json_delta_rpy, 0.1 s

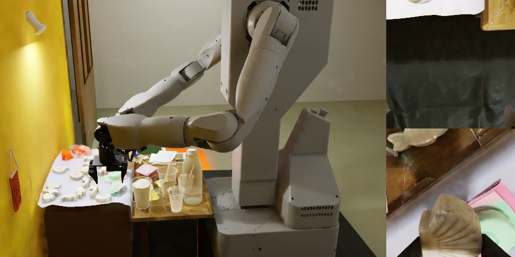R 549 -161 106, -1 -1 -100, 60 80 -1, 46. L 594 209 202, -1 -17 -98, -100 5 0, 89. Base. Camera 445 1698 940, -10 -93 -34, -99 11 0

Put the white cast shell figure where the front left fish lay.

{"right": {"position": {"x": 16.4, "y": 14.9, "z": 4.7}, "rotation": {"roll": 0.5, "pitch": -0.3, "yaw": -0.9}, "grip": 0.40}, "left": {"grip": 1.00}}
